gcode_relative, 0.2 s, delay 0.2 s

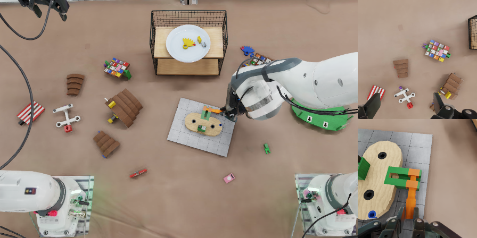R 344 -140 34, 10 50 -86, 98 -18 1, 15. L 545 456 405, -5 5 -100, -16 -99 -4, 78. Camera -41 28 1065, 32 2 -95, -1 -100 -3

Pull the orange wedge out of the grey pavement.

T1 G91 G1 X-0.1 Y0.0 Z0.0 A0.0 B0.0 C0.0 S0.0
T2 G91 G1 X-29.7 Y-47.5 Z6.3 A-0.7 B-2.9 C-0.8 S71.2
